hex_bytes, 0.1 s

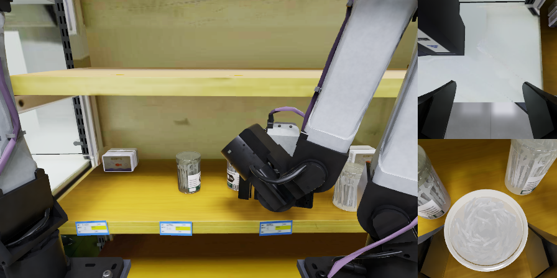R 142 266 473, 25 28 93, 97 -1 -26, 87. L -499 68 436, 0 56 83, 100 0 0, 87. Camera 298, 0 30 95, 100 1 0

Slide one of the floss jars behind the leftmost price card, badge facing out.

800800800800800800000800800800800800800000
